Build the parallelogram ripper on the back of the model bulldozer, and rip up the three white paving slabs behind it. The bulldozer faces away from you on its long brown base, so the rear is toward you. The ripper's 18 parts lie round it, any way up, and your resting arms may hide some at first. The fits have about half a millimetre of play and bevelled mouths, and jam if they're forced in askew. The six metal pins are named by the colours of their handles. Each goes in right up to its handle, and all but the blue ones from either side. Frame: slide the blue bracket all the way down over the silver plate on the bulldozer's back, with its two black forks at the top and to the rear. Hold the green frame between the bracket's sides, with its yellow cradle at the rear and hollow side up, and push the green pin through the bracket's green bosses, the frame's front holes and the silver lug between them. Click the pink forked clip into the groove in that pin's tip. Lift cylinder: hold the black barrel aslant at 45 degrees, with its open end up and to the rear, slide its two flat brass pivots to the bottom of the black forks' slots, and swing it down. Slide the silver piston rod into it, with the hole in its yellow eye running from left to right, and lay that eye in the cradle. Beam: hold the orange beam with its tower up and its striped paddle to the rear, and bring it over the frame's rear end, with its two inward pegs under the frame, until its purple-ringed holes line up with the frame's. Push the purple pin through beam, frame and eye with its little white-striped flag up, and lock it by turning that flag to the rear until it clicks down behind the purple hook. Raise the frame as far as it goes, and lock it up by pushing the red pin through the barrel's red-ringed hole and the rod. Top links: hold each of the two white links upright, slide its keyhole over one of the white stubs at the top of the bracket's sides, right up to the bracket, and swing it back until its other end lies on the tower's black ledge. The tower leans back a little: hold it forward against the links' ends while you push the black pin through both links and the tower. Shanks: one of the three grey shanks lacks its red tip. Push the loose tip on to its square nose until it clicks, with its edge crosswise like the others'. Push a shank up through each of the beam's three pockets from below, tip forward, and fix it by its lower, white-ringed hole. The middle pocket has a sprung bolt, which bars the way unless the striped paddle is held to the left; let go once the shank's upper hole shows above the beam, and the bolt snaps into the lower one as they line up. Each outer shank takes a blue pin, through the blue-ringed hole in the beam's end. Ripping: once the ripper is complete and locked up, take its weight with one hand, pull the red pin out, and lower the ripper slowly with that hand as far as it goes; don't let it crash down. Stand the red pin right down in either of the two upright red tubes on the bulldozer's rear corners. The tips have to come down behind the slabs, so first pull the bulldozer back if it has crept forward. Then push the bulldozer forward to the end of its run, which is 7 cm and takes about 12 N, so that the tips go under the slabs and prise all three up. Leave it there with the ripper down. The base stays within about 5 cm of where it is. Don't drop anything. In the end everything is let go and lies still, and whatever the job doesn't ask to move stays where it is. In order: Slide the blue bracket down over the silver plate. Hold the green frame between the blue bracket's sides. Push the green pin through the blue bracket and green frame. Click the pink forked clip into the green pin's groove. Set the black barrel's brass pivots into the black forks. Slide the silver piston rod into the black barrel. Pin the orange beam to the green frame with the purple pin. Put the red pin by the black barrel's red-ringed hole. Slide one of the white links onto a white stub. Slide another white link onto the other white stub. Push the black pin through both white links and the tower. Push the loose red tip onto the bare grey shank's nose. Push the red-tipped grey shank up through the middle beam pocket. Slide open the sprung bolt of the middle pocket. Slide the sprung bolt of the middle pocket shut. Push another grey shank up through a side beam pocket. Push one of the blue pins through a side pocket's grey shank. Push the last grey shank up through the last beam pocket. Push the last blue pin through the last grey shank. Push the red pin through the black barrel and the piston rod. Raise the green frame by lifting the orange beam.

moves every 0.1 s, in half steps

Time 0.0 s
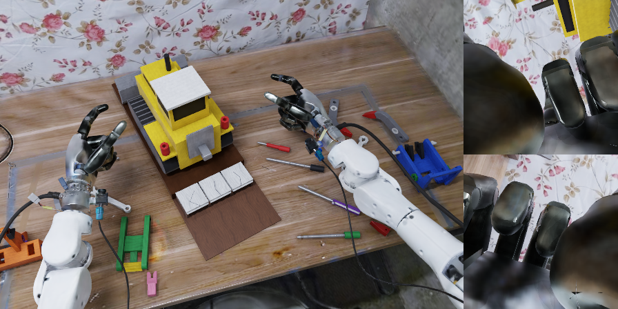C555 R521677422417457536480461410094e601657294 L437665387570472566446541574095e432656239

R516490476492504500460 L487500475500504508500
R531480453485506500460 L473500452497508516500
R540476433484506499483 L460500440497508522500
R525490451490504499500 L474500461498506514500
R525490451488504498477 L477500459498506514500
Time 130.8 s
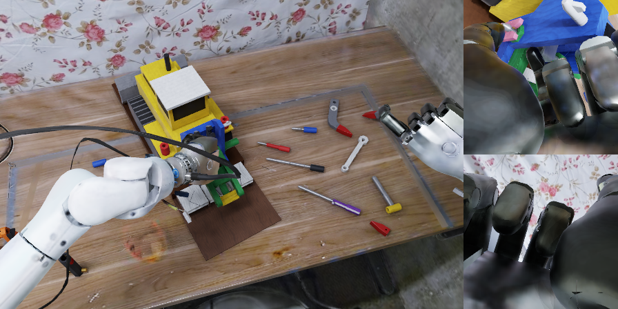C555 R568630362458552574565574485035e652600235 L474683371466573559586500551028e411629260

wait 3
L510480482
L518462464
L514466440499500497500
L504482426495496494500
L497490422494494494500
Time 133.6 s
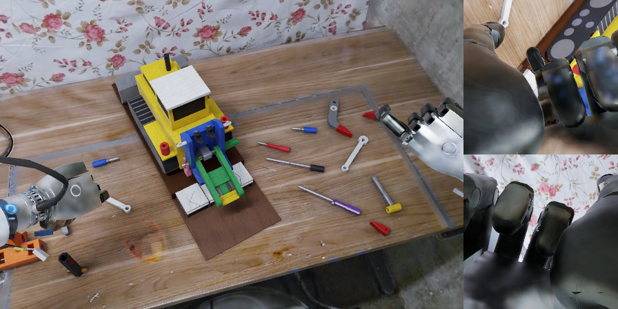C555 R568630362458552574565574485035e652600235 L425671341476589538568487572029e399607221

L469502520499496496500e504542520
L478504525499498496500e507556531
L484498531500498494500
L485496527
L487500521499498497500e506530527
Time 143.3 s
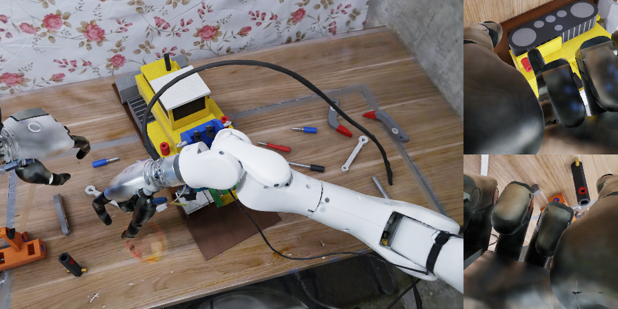C555 R441676330455570445577500437035e574649313 L422656356508597522541477588033e401617241

R449536482 L513442525501500490500
R449534482 L516444524500500487500
R453534481 L514446523499500489500
R471520487 L507468517
R476514490500500500505 L507472513499500496506
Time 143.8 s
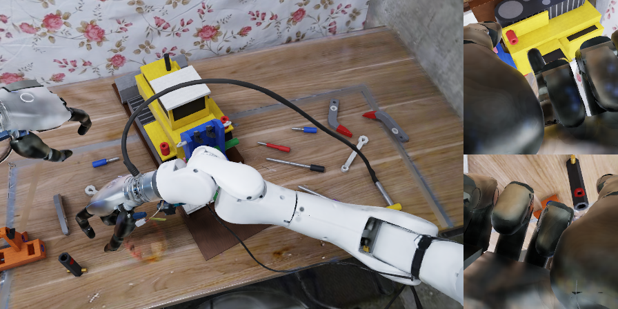C555 R432684327455570444577499437036e566649311 L425645360516596521539474588034e401614248

R473514492500500500505 L507474511500500494506
R474514490 L505472512
R477512493 L505478510499500496500
R481508494 L503482509
R485508493 L502488507
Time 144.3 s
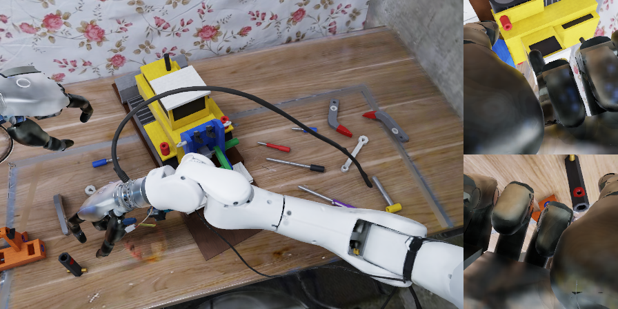C555 R427688326455570444577499437038e562648310 L427639362520596521539472588038e401613251

R485506493 L503488505501500498500
R485506493 L505486506
R485506495 L502488507499500497500
R489504496 L501492504
R493500496 L499496502
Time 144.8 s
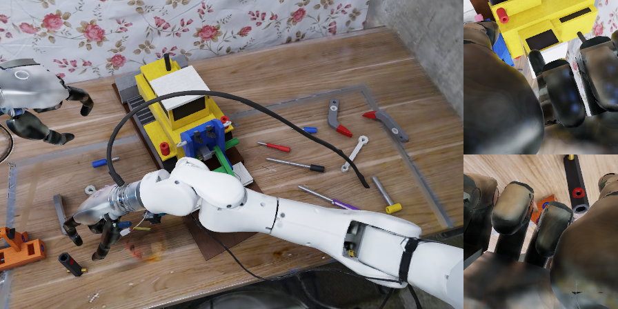C555 R425690325455570444577499437038e560648309 L428636364522595521538472588038e401612253

R497498497
R497496497
R496496499
R496496499
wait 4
R475512505
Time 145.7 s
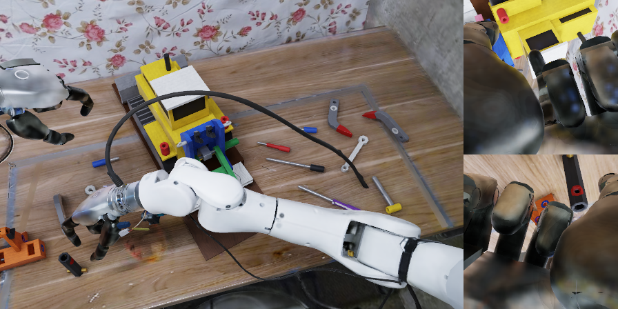C555 R424689325455570444577500437038e559648309 L428636364522595521538472588038e401612253

R453522509502504501500
R465518506
R469516499
R468520501
R470518497
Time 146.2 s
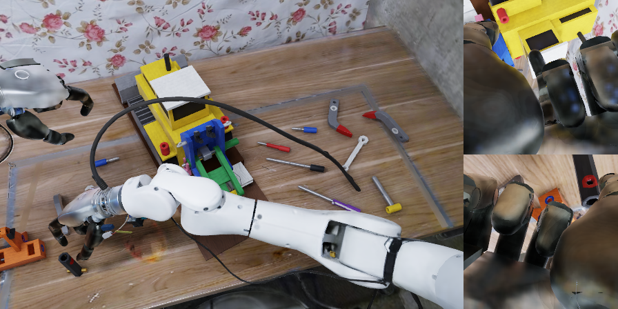C555 R415694326454570446576500435038e551645308 L428636364522595521538472588038e401612253

R480516492
R485516489
R491514489500502500500
R492512491
R493512489
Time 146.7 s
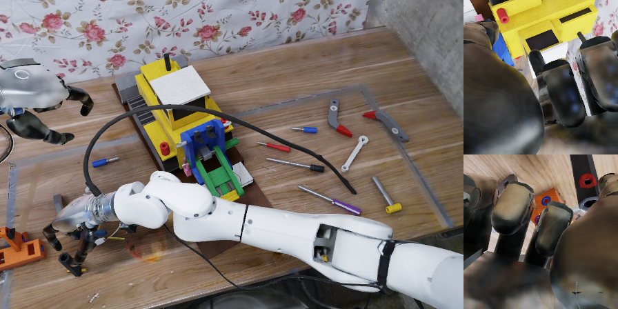C555 R412697325453570447576501435038e547644307 L428636364522595521538472588038e401612253

R493514487
R495514490
R496510492498500499488
R495502494500500500488
R497498495500500500492
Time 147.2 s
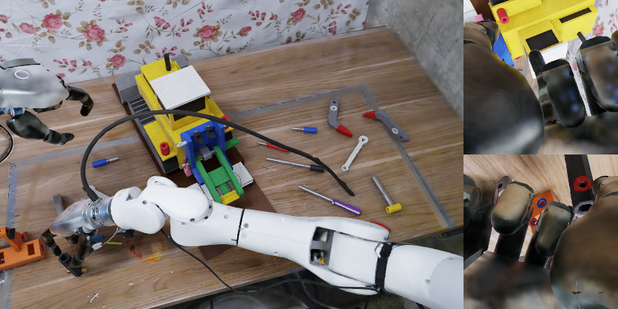C555 R410698323453570446576501435028e546644306 L428636364522595521538472588038e401612253

hold
hold
hold
hold
hold
R501502498500500500474
